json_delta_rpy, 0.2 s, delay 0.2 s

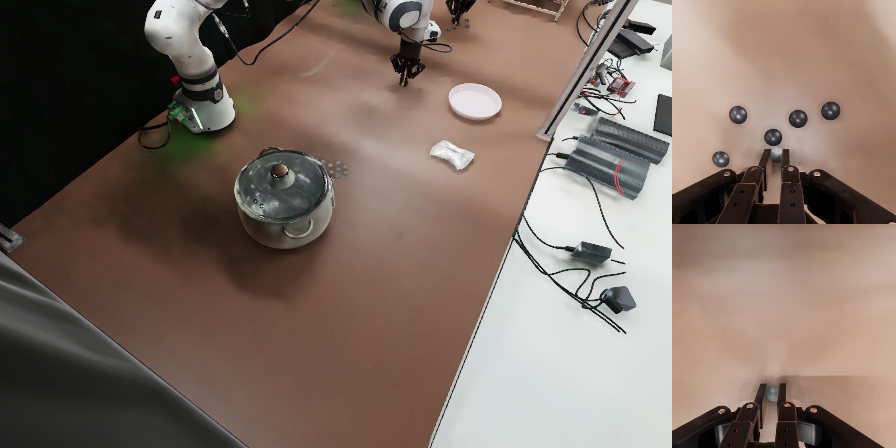R 466 0 14, 0 0 -100, 100 -5 0, 15. L 472 515 14, 0 0 -100, -69 -72 0, 14. Camera 857 -1143 855, -28 47 -84, 85 52 0

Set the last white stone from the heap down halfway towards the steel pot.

{"right": {"position": {"x": 0.0, "y": 0.0, "z": 1.6}, "grip": 0.00}, "left": {"position": {"x": 0.1, "y": 0.2, "z": 1.8}, "grip": 0.00}}
